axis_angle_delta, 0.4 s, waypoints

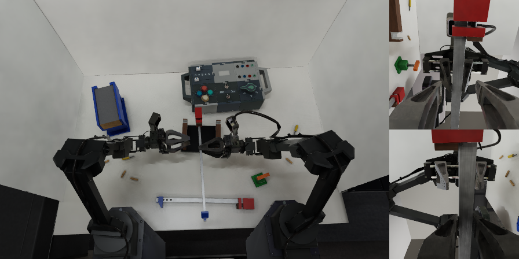R 250 1 207, -1 100 -1, -1 -1 -100, 15. L 281 54 206, 1 -100 1, 0 1 100, 40. Camera -20 32 1017, 39 -1 -92, -4 -100 -1

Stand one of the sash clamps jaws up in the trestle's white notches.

right position: 0.0 0.0 0.1; rotation: 0.89 0.38 0.24 0.7; gripper: 0.0
left position: -0.3 1.6 0.0; rotation: 0.54 -0.58 0.61 0.1; gripper: 4.0
